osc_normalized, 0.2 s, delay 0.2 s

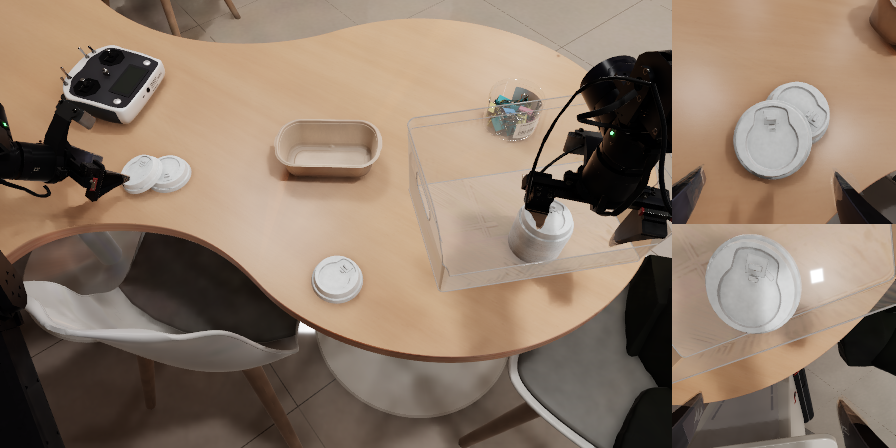R 361 -282 145, 1 0 -100, -28 -96 0, 87. L 558 425 63, 47 -55 -69, -64 -75 16, 87. Camera 2 2 699, 56 4 -83, 1 -100 -5

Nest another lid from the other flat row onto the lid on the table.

[0.000, 0.000, 0.000, 0.000, 0.000, 0.000, -1.00, 0.060, -0.050, -0.089, -0.006, 0.003, 0.006, -1.00]
